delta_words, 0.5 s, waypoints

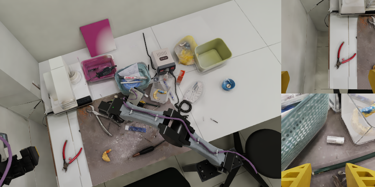R -13 919 345, 42 63 65, 84 1 -54, 37. L -393 643 48, -20 86 46, 93 2 36, 93. Camera 959, 0 92 38, 100 0 0

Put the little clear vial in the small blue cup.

R right 13 away 5 tipaway 1 tipright 4 close 1 L right 0
